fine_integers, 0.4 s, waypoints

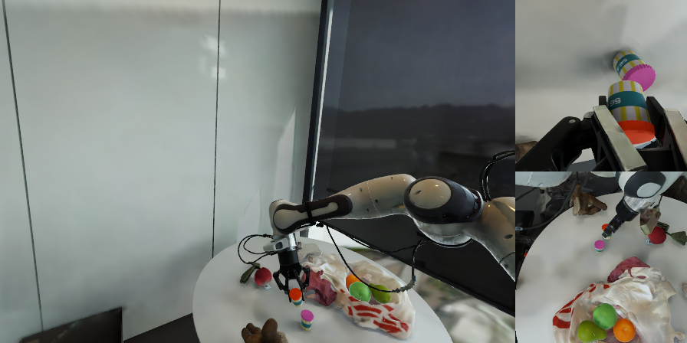R 573 152 98, -46 -9 -88, -41 -86 30, 42. Camera 2 529 639, 94 -32 -14, -32 -95 7
57333,15246,9823,27689,-7108,-6395,4196

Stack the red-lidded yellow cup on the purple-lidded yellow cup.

55141,13384,10161,30123,-3132,-9746,227
